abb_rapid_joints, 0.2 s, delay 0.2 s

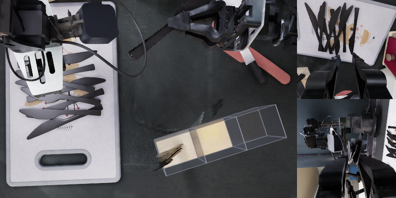R joints -1 -9 61 7 -52 87, 30 -50 222, 12 99 0, -1 0 -100, 10. L joints -1 -4 23 2 70 -12, -5 150 143, 0 -2 -100, 97 23 0, 22. Camera -116 -2 709, 7 -2 -100, 0 -100 2
T_ROB_R: MoveAbsJ [-1.4,-8.6,60.7,7.0,-51.7,87.2], vmax, fine, tool0;
T_ROB_R: g_MoveTo 10.1;
T_ROB_L: MoveAbsJ [-0.7,-3.8,23.0,1.8,70.0,-12.5], vmax, fine, tool0;
T_ROB_L: g_MoveTo 21.7;

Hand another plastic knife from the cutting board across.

T_ROB_R: g_MoveTo 0.0;
T_ROB_L: MoveAbsJ [1.2,-6.8,35.6,1.7,61.5,-6.3], vmax, fine, tool0;
T_ROB_L: g_MoveTo 21.4;
